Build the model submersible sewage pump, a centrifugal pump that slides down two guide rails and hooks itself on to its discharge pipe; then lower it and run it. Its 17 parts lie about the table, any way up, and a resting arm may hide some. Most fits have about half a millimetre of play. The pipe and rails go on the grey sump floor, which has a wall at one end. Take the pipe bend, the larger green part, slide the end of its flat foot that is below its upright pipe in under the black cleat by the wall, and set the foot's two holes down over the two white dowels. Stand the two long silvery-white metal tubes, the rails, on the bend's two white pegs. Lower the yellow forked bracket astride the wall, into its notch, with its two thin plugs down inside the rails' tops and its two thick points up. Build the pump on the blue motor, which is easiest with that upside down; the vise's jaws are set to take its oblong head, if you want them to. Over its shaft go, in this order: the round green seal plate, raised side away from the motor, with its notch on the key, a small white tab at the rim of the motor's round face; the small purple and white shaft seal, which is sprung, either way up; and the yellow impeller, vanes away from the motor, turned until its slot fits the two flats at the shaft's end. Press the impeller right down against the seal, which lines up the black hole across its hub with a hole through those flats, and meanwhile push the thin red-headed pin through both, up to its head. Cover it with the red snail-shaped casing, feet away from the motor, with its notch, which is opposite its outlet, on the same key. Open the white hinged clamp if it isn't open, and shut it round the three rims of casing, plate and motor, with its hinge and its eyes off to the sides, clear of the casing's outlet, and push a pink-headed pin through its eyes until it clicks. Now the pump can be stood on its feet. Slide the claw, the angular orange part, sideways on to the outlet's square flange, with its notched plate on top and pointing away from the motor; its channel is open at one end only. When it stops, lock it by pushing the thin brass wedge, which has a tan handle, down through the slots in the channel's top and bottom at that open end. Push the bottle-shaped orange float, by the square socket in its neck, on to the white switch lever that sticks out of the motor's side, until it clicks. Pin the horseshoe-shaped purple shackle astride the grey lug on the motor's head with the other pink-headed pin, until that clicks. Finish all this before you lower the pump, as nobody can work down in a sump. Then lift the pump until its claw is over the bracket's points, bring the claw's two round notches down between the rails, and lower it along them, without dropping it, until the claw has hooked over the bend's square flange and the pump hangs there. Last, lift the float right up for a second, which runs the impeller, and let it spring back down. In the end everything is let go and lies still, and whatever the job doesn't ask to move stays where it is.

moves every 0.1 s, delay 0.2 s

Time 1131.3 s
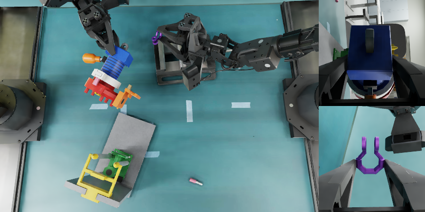C577 R496633332413521545484402515032 L470629311551506414493401489046

R472477501517501507490
R476480499513501507490
R481482495507500506490
R486485493503500505490
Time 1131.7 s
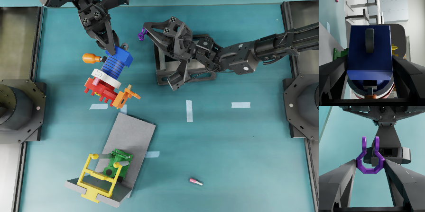C577 R487631334413507549487401491032 L470629311551506414493401489046

R488485491501500505490
R489485491500500505490
R490485491500500505490
R490486492500500504490
